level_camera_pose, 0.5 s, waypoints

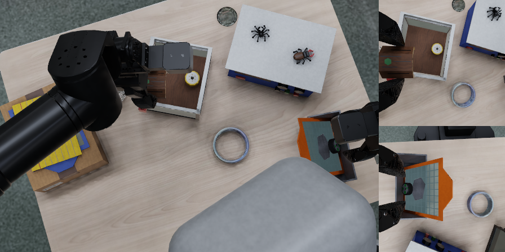R 317 1100 148, -24 97 -5, -20 1 98, 43. L -72 1077 260, 26 97 1, -3 2 -100, 56. Camera 1233, 0 99 16, 100 0 0
R579775287476597495480501598043 L482769315526597501497502400056

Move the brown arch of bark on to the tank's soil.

R579775287476597495480501598044 L489779325526597500496501400051
